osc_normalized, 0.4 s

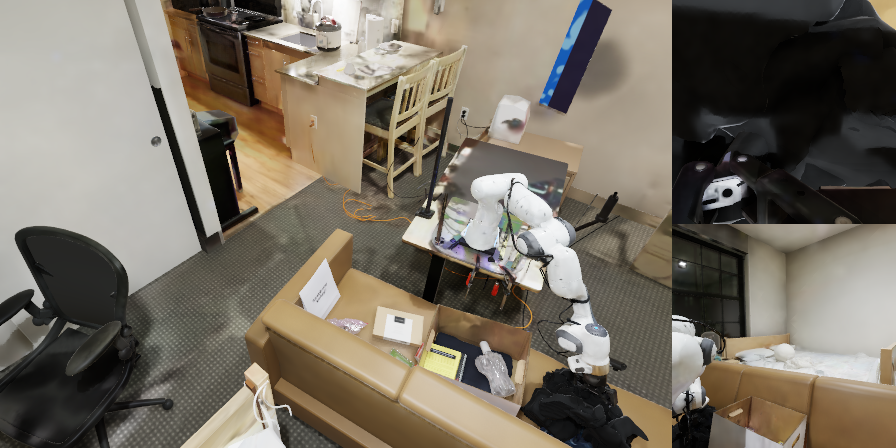R 495 605 140, 25 36 -90, 44 79 43, 88. Camera 1578 46 1680, -65 -36 -66, -48 87 0

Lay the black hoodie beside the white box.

[-0.003, -0.001, 0.002, 0.000, 0.000, 0.000, -0.99]
